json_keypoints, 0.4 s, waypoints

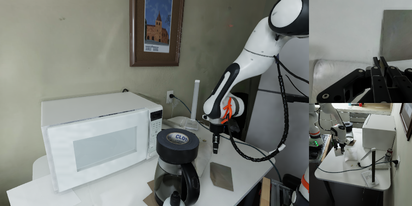R 347 -239 61, -12 8 -99, -24 96 10, 8. Camera 191 545 551, 58 -76 -30, -79 -61 4
{"arm": {"points": [361.9, -248.4, 180.2, 350.6, -252.8, 60.0, 343.8, -226.1, 62.8]}}

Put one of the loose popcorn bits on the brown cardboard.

{"arm": {"points": [326.5, -206.0, 171.7, 313.3, -205.8, 52.0, 307.4, -186.8, 54.4]}}
